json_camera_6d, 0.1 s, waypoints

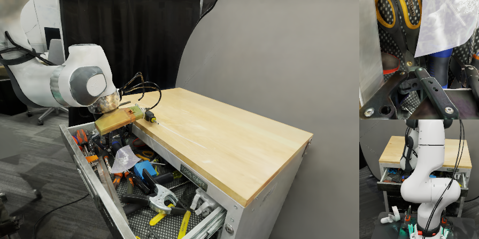R -214 105 623, 7 85 53, -72 41 -56, 42. Camera 265, 7 -91 -41
{"arm": {"position": [-0.214, 0.105, 0.623], "rotation": [0.690, 0.342, -0.638, -0.721, 0.408, -0.561], "gripper": 0.042}}

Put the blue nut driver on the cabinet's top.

{"arm": {"position": [-0.212, 0.107, 0.628], "rotation": [0.676, 0.340, -0.654, -0.734, 0.398, -0.551], "gripper": 0.042}}
